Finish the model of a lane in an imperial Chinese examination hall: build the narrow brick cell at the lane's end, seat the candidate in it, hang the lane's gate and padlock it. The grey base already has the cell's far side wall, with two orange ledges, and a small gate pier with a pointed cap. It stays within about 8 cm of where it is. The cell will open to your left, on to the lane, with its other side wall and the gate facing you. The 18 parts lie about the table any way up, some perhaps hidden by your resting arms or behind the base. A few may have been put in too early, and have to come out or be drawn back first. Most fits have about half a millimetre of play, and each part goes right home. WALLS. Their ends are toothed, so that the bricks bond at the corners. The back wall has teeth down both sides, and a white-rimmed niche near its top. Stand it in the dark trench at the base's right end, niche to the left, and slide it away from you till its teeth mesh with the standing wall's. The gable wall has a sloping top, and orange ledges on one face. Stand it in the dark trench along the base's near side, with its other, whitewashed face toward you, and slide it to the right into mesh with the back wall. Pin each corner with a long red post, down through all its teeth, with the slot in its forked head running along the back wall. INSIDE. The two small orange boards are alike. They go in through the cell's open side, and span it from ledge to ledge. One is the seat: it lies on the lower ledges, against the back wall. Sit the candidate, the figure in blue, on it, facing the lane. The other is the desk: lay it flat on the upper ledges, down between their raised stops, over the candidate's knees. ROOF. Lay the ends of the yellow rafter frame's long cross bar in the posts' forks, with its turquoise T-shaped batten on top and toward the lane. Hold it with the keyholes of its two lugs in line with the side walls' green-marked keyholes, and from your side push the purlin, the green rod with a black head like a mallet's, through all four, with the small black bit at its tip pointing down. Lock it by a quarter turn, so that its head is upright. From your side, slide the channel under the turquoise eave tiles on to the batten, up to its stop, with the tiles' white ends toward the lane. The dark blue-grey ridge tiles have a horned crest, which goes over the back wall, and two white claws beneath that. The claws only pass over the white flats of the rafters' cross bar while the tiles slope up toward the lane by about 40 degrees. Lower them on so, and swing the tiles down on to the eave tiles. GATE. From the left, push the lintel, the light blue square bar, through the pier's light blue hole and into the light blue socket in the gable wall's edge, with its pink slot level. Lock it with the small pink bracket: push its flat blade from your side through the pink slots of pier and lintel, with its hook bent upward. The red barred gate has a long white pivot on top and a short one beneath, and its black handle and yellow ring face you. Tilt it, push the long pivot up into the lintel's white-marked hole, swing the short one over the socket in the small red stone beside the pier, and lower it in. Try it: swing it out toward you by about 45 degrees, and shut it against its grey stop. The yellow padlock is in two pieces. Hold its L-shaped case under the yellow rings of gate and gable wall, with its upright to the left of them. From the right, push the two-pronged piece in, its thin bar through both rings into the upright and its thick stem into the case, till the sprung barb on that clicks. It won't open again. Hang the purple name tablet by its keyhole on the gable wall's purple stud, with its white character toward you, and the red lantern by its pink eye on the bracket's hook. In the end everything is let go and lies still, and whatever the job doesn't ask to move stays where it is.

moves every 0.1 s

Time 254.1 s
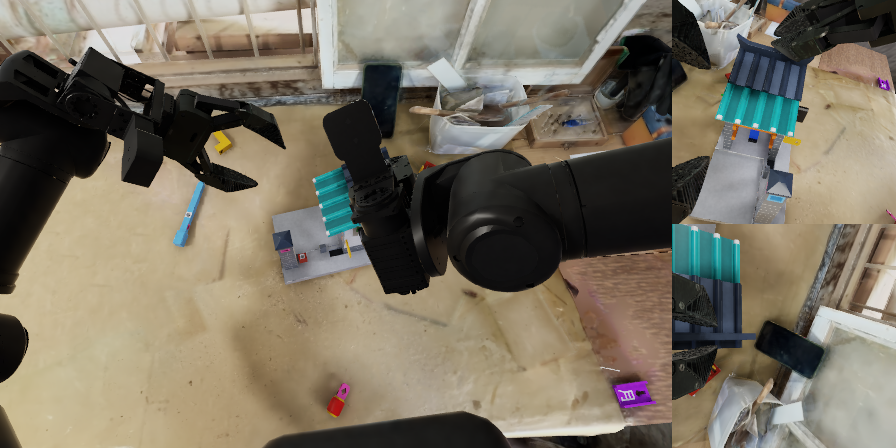C567 R519626328505567574591466524019e593545271 L479628329575566498439568461079e403602258

hold
hold
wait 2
L495504500502500502460
L491508500504501503460
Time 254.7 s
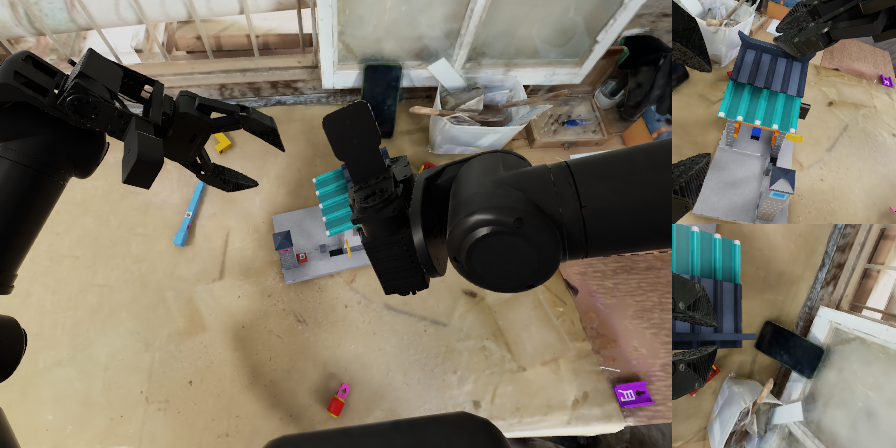C567 R519626328505567574591466524019e593545271 L478629329574568499437568462066e403602257

L480517497509503507462
L471526496514504511478
L458532493516504515492
L451536490517503518500
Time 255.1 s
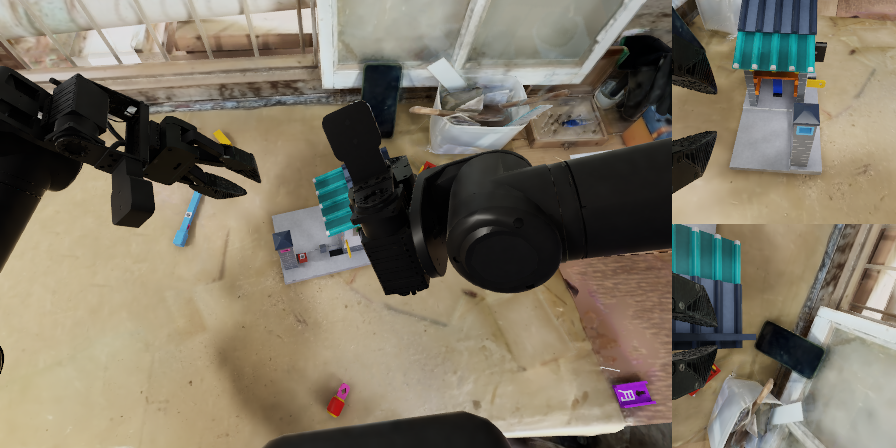C567 R519626328505567574591466524019e593545271 L465641327560580511423560479036e397602250

L446537487518502521500
L446537484518502521500
L450535482519503521500
L451535480520504521500
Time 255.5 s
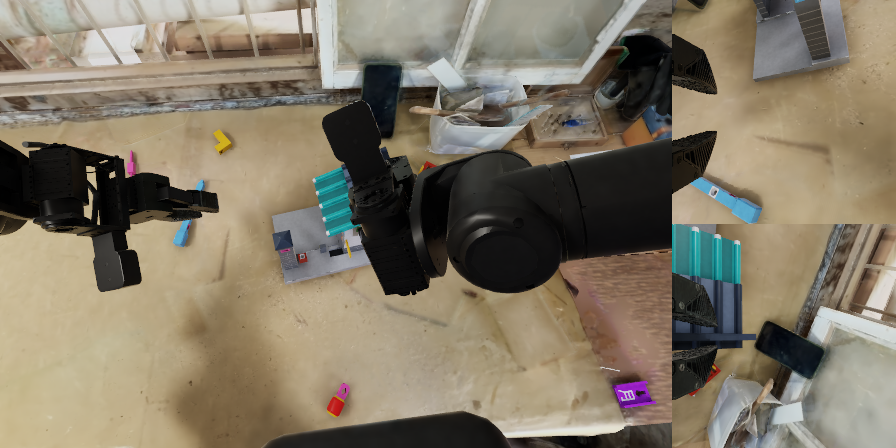C567 R519626328505567574591466524019e593545271 L442656322533588534407537495036e386601233

L456532479517507521500
L458531477512509521500e486489459
L467524481508510518500e492492473
L473520483504509515500
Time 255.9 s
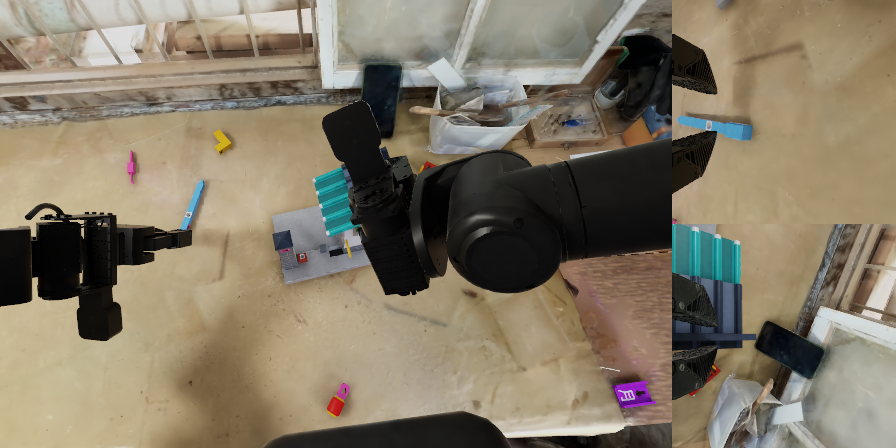C567 R519626328505567574591466524019e593545271 L426667315513588546401509511036e380598218

L483513488502506510500
L490508491500504507500
L496503496500502503500
L499501498
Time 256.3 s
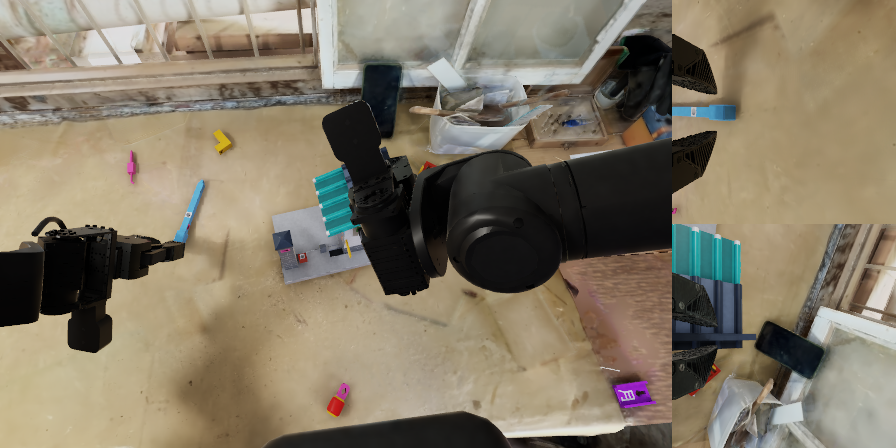C567 R519626328505567574591466524019e593545271 L422669312508588547401500516036e380596215

hold
hold
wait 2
L500506503
L501511506
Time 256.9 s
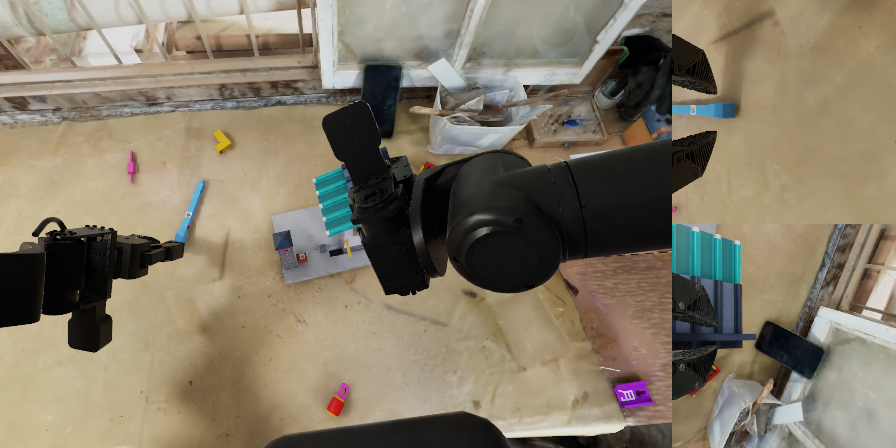C567 R519626328505567574591466524019e593545271 L422671313508588547401500516036e380597215

L503515507
L503516507
L502514506
L503512505
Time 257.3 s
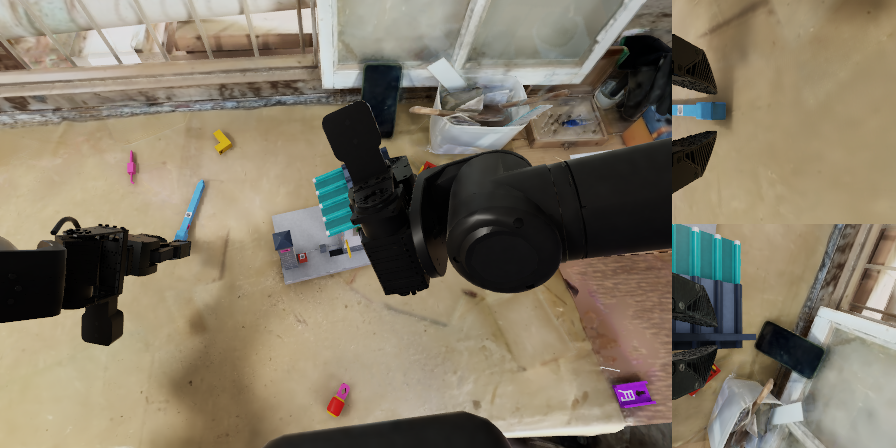C567 R519626328505567574591466524019e593545271 L423676316508588547401500516036e381600218

L502509505
L502507503
L501504502500500500471
L501502501500500500471
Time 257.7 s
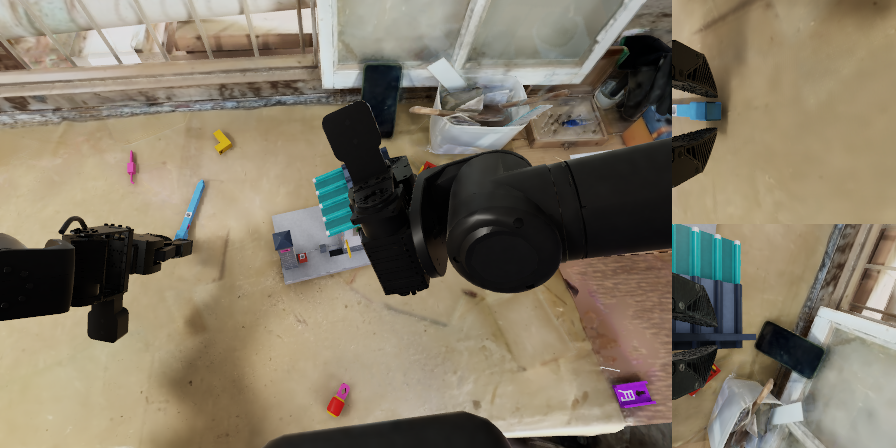C567 R519626328505567574591466524019e593545271 L423678317508588547401500516024e381602219

L501501500500500500477
L501500500499500500490
L501500500499500500490
L501500500500501500490
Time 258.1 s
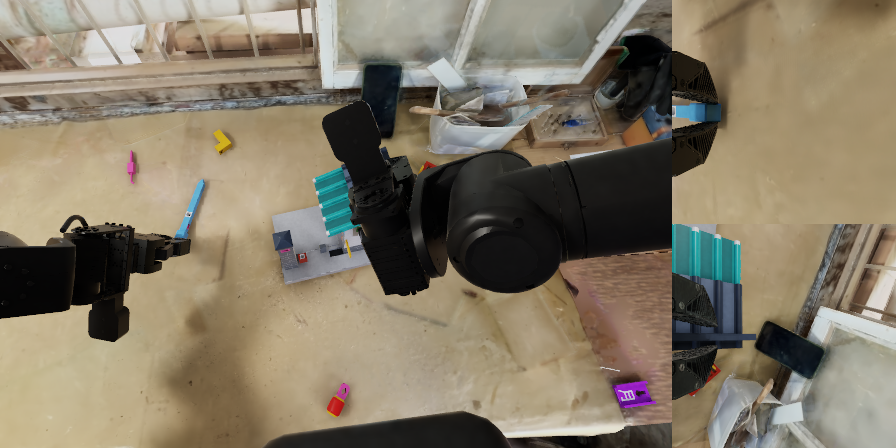C567 R519626328505567574591466524019e593545271 L423678317508588547401500516018e382602219

hold
hold
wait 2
L499495500
L499489500
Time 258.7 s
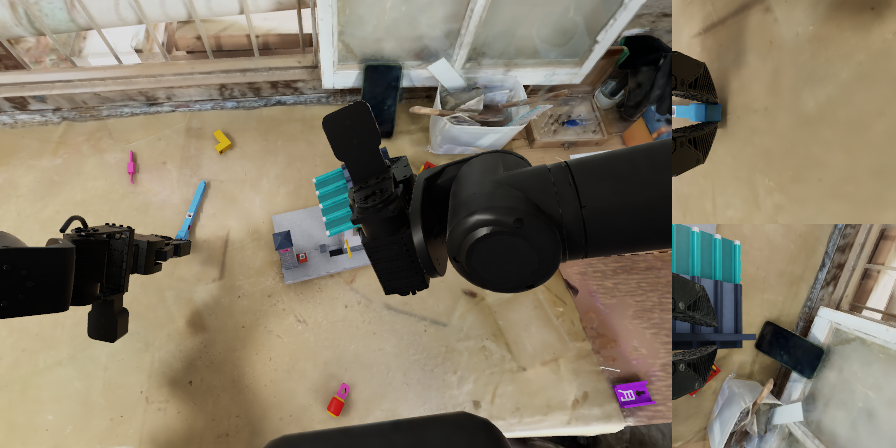C567 R519626328505567574591466524019e593545271 L423678316508588546401501517018e382602220

L500480503500502501490
L502474506500504501490
L507469508499512501490
L509468508497520501490
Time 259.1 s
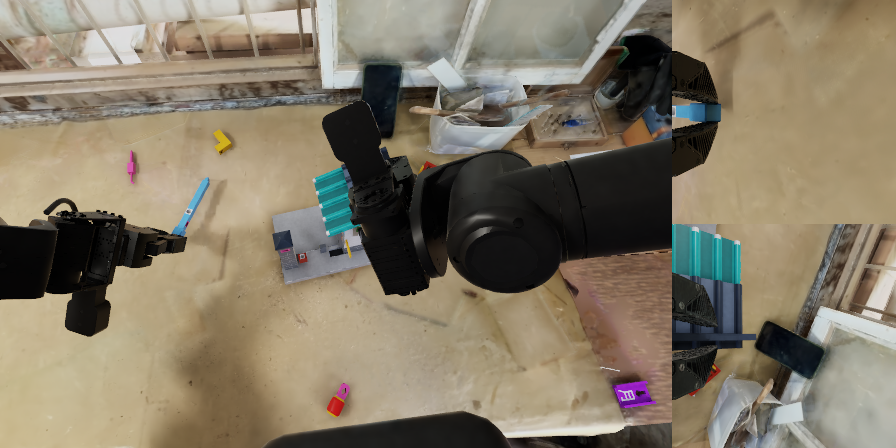C567 R519626328505567574591466524019e593545271 L425670316513591541405500530018e382601224

L507470507497520499490
L504473504498517498490
L502479500498514498490
L503482498497514498490
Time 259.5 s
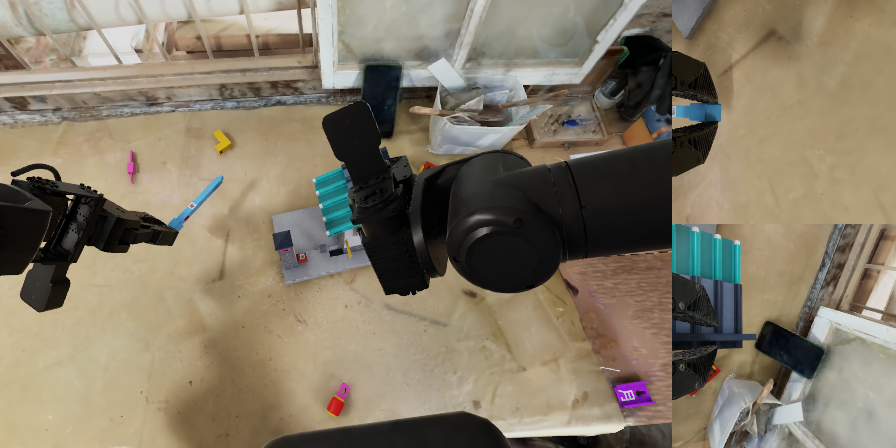C567 R519626328505567574591466524019e593545271 L426661316524592531415505552018e384598229

L503485495497514498490e498481501
L502485493497514498490e496479497
L498484491497515498490
L501484490498516498490
